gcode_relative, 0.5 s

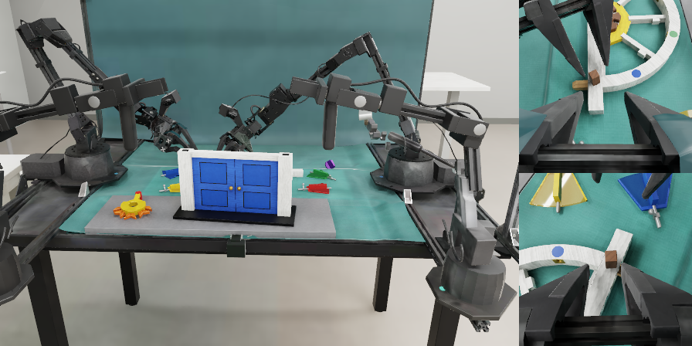R 25 92 35, -35 69 -63, 90 44 -1, 27. L 11 163 80, -2 -82 -57, -100 2 0, 37. Camera -1175 -92 477, 93 4 -36, 5 -100 0

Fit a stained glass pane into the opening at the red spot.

T1 G91 G1 X-21.9 Y-75.4 Z36.0 A-14.4 B4.4 C-2.9 S28.2
T2 G91 G1 X2.0 Y-1.8 Z-8.1 A-0.2 B-0.2 C0.5 S37.8
